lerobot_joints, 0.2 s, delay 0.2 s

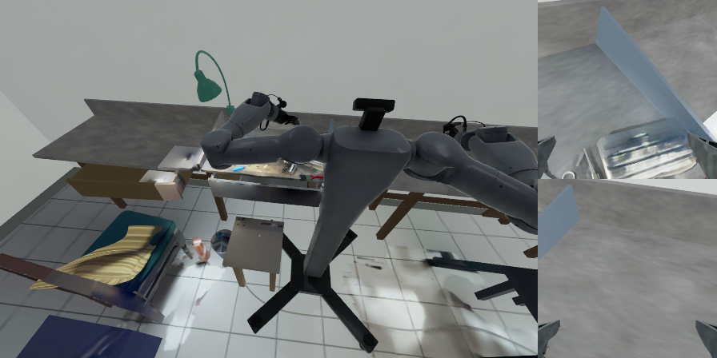R joints 13 35 -12 -119 67 33 32, 350 -408 261, 76 30 -57, 35 -93 -2, 82. L joints 136 -10 -139 -117 -84 45 -24, 408 235 272, 53 -61 -59, -60 -76 24, 83. Camera -533 233 810, 69 9 -72, 13 -99 0
{"right_j1.pos": 12.7, "right_j2.pos": 34.7, "right_j3.pos": -11.9, "right_j4.pos": -118.6, "right_j5.pos": 66.7, "right_j6.pos": 33.1, "right_j7.pos": 32.2, "right_grip.pos": 99, "left_j1.pos": 135.7, "left_j2.pos": -9.9, "left_j3.pos": -138.5, "left_j4.pos": -117.1, "left_j5.pos": -83.6, "left_j6.pos": 45.3, "left_j7.pos": -24.1, "left_grip.pos": 100}

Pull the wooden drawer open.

{"right_j1.pos": 12.7, "right_j2.pos": 34.7, "right_j3.pos": -11.9, "right_j4.pos": -118.6, "right_j5.pos": 66.7, "right_j6.pos": 33.1, "right_j7.pos": 32.2, "right_grip.pos": 99, "left_j1.pos": 121.4, "left_j2.pos": 13.2, "left_j3.pos": -121.0, "left_j4.pos": -116.1, "left_j5.pos": -106.6, "left_j6.pos": 51.5, "left_j7.pos": -11.0, "left_grip.pos": 100}
